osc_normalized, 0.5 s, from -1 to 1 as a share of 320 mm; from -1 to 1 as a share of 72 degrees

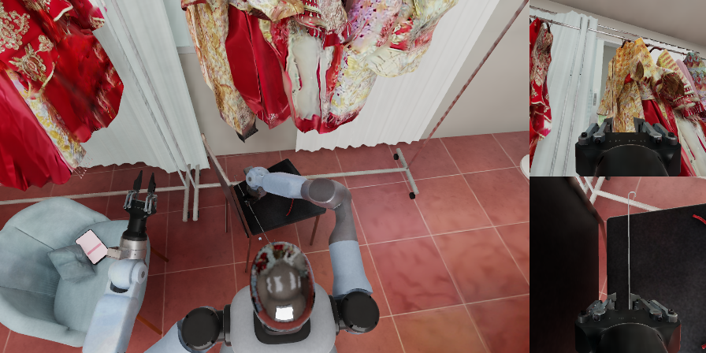R 605 75 542, 16 17 -97, 37 -92 -11, 23. L 401 357 1120, 80 -26 54, -31 -95 0, 35. Camera -161 35 1872, 57 -3 -82, -8 -100 -2

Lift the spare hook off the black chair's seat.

[0.044, -0.011, -0.131, 0.002, 0.000, -0.001, 0.58, 0.000, 0.000, 0.000, 0.000, 0.000, 0.000, 0.34]
